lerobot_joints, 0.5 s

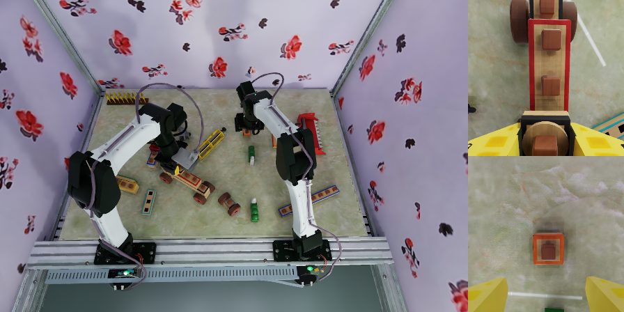R joints 21 132 116 -60 3 15, 477 -132 68, 25 4 -97, 10 -100 -1, 57. L joints -27 106 92 -82 15 96, 265 123 128, -22 -18 -96, -84 53 10, 31. Camera -121 -44 912, 48 -3 -88, -2 -100 2
{"right_j1.pos": 20.6, "right_j2.pos": 131.8, "right_j3.pos": 115.7, "right_j4.pos": -59.5, "right_j5.pos": 3.0, "right_j6.pos": 14.8, "right_grip.pos": 61, "left_j1.pos": -26.7, "left_j2.pos": 106.1, "left_j3.pos": 91.6, "left_j4.pos": -82.3, "left_j5.pos": 15.3, "left_j6.pos": 95.6, "left_grip.pos": 33}

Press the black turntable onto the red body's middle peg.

{"right_j1.pos": 20.6, "right_j2.pos": 131.8, "right_j3.pos": 115.7, "right_j4.pos": -59.5, "right_j5.pos": 3.0, "right_j6.pos": 14.8, "right_grip.pos": 61, "left_j1.pos": -26.8, "left_j2.pos": 106.2, "left_j3.pos": 96.2, "left_j4.pos": -87.2, "left_j5.pos": 15.5, "left_j6.pos": 95.6, "left_grip.pos": 0}
